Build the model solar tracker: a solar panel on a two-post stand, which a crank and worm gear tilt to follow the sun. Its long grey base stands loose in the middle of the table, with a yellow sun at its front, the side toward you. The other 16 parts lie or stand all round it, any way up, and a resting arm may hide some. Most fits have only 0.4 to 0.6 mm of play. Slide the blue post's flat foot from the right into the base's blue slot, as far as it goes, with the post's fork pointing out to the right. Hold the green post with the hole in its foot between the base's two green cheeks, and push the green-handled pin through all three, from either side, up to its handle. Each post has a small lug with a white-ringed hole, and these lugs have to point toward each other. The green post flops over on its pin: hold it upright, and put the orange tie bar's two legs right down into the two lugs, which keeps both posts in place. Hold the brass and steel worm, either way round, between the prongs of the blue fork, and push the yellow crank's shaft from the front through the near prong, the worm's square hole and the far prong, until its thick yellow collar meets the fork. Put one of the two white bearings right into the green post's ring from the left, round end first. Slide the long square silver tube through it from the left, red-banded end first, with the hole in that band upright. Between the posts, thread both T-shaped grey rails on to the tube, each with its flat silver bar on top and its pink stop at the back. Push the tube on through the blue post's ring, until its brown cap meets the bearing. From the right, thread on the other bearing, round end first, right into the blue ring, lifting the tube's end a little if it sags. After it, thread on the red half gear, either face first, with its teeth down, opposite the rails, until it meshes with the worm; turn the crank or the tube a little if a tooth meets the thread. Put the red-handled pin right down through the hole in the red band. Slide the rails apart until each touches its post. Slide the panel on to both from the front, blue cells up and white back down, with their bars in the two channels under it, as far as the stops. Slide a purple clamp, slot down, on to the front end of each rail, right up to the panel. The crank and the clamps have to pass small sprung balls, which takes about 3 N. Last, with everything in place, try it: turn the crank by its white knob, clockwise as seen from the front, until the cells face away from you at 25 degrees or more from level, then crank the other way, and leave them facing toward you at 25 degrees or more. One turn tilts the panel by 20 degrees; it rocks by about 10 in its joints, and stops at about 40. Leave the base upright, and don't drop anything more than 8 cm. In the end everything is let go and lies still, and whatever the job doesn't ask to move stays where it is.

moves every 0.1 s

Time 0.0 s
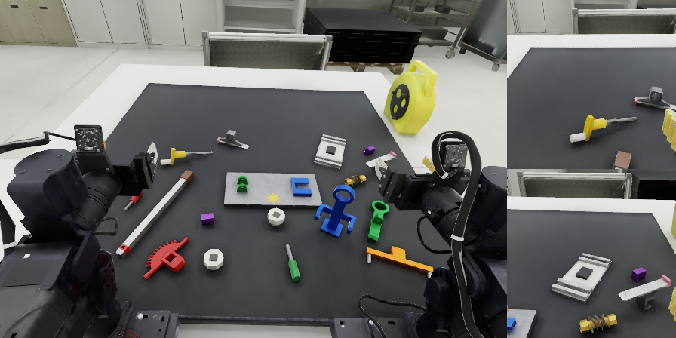C541 R576580353493508599600501507088 L446578355502504600600500498089

R500491498
R500482497
R498467495500500502500
R496453493501499503500
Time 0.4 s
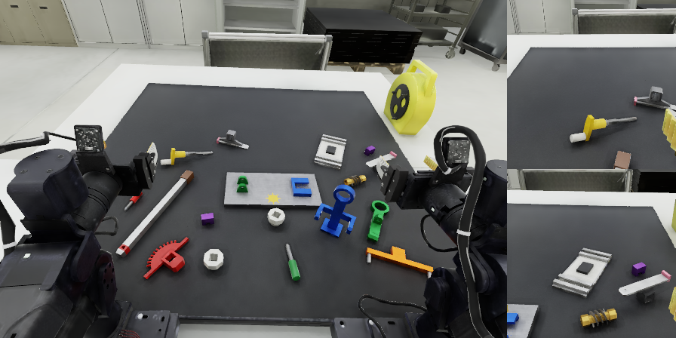C541 R576577352493512599600502507088 L446578355502504600600500498089

R490451492497499507500
R482453492493498511500
R477464495489499514500
R479476498487502515500
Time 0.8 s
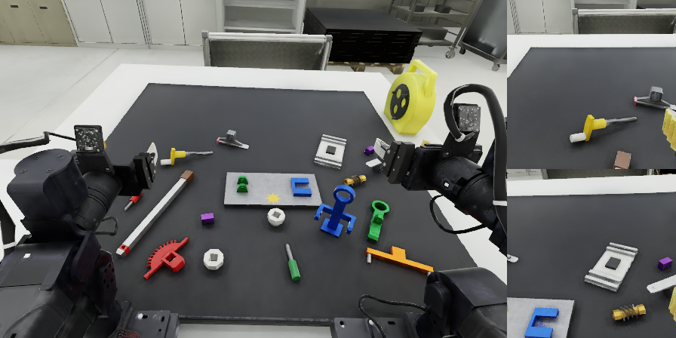C541 R567567349484524596598511514088 L446578355502504600600500498089

R479492498484505513500
R478499498483507512500
R478505496483508509500
R479508495484510507500
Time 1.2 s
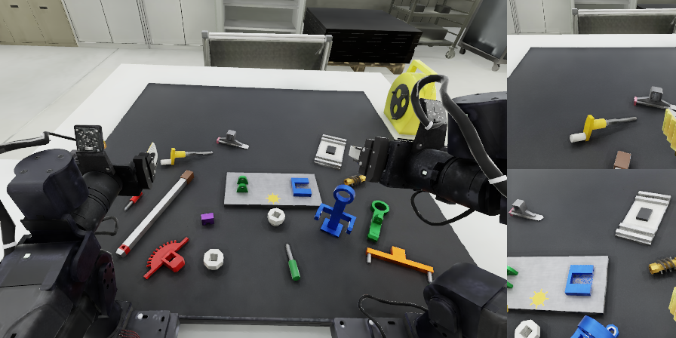C541 R557572346479544587597520514088 L446578355502504600600500498089

R487503497490510506500
R487504495491511504500
R486507491490510502500
R484507492491509502500
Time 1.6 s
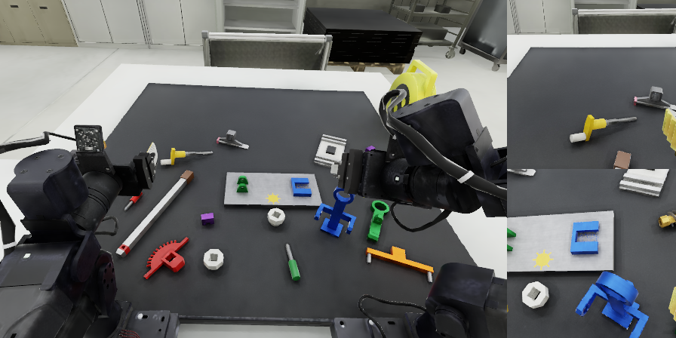C541 R551580342483560578598520507088 L446578355502504600600500498089

R486509490492511501500
R486511487492511499500
R488509489494510500500
R491510487495512498500
